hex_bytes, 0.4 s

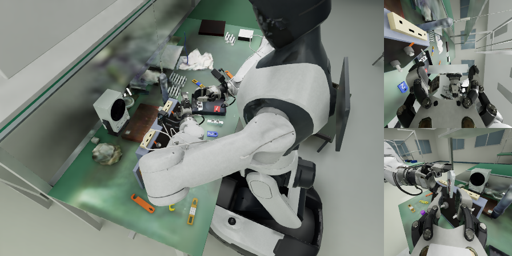R 21 690 725, -90 -10 -42, -43 9 90, 30. L -44 698 695, -19 16 97, 11 -98 19, 97. Camera 995, 0 79 62, 100 0 0

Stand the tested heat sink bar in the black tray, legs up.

800800800800800800C247A77F97F175069F71C892
